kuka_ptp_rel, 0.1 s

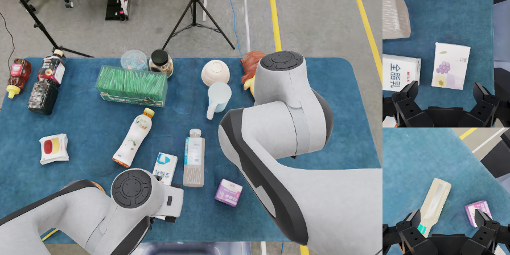R joints -8 -4 14 -138 -11 118 93, 414 -243 199, -24 -22 -95, -81 59 7, 85. L joints -16 -9 -19 -169 -6 160 20, 274 72 82, 0 2 -100, -100 7 0, 85. Camera 223 -39 846, 37 2 -93, 8 -100 1

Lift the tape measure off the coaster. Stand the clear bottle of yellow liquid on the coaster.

R: PTP_REL {A1 0.25, A2 2.65, A3 -0.02, A4 2.00, A5 -0.84, A6 -0.82, A7 2.90}
L: PTP_REL {A1 1.62, A2 -1.22, A3 0.39, A4 -0.70, A5 0.60, A6 -0.85, A7 -0.77}
L: GRIP(84.6)
